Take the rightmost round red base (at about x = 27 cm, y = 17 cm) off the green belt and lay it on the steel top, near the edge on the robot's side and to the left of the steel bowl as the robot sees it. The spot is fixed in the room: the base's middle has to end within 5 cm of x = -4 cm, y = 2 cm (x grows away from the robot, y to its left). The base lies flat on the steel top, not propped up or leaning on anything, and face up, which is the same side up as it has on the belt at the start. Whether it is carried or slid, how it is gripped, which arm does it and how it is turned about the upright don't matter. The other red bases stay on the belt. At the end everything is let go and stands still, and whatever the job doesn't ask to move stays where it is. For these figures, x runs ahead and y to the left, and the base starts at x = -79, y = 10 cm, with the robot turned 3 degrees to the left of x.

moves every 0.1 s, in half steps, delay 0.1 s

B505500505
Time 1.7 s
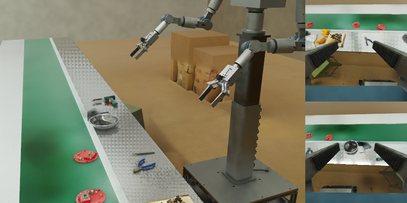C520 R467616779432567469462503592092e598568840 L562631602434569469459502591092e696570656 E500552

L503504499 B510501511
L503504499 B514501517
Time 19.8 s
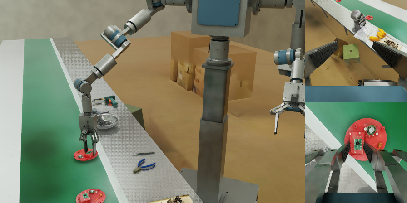C520 R421711633500600500404500528038e465572676 L627630514473569432408502538092e688599637 E500552

R500468500 L500506500
R500480500 L500508500
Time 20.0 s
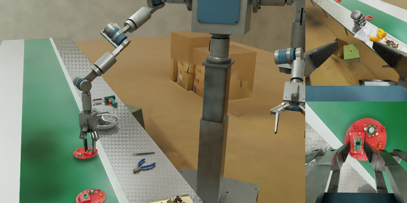C520 R421708633500600500404500528038e465569676 L627630514473569432408502539092e688597638 E500552

R500492500 L500508500
L500510500
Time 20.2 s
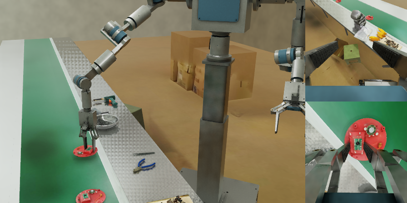C520 R421707633500600500404500528038e465568676 L627629514474569432408503539092e688595638 E500552

L500510500
L500506500
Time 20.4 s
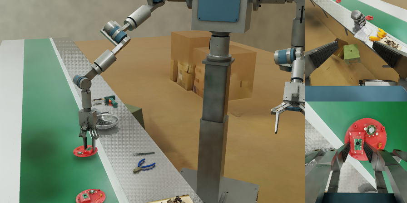C520 R421707633500600500404500528038e465568676 L627630514473569432408503539092e688595638 E500552

hold
hold
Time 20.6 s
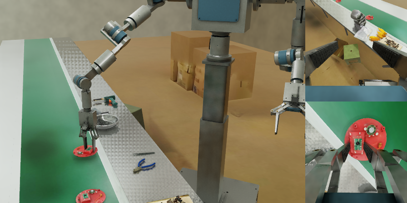C520 R421707632500600500404500528038e465568676 L627630514473569432408503539092e688595639 E500552

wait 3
R508500508
R516500517
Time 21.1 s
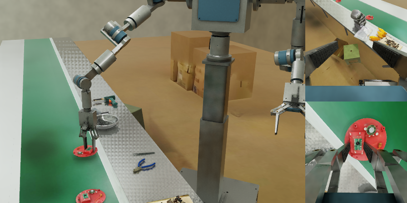C520 R421707633500600499404500528038e465567676 L628631514473569432408503539092e688594639 E500552

R520498522
R522496521
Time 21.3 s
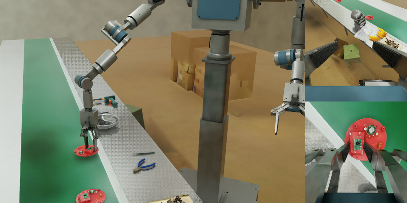C520 R422707635500600500404500528038e466566677 L627630514473569432408503539092e689592640 E500552

R522498521
R522498521 L500506500
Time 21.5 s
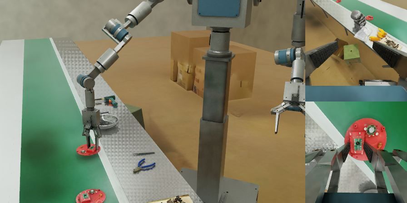C520 R425707637500600500404500529038e467565678 L627629514473569432408503539092e689588640 E500552

R520498522 L500510500
R513496514 L501512502
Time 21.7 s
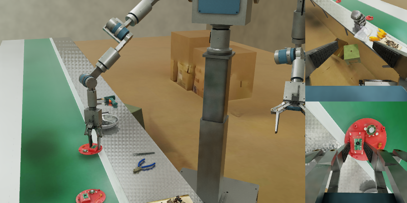C520 R427707639500600500404500529038e468563680 L627629514474569432408503539092e689586641 E500552

R515496513e482552598 L501512502e501506502
R518498516e478564619 L500512500e500512500
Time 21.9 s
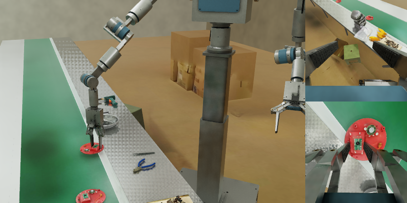C520 R429706639500600499404500529038e468564683 L628629514474569432408503538092e689584642 E500552

R519506544e487544595 L500514500
R519504533 L498508501
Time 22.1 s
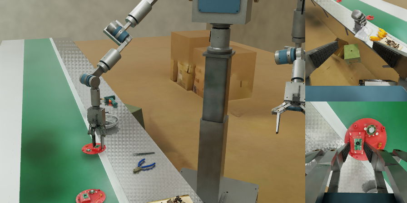C520 R432706640500600499404500528038e466570694 L628630514474569432408503538092e689585642 E500552

R517502525 L498504501
R518502522
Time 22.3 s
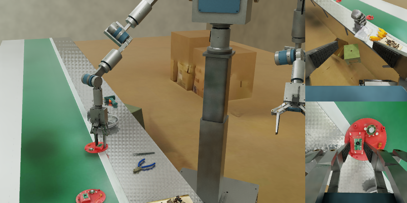C520 R434707644500600499404500528038e466572700 L628630514474569432408503538092e689585642 E500552

R517502523
R512502517
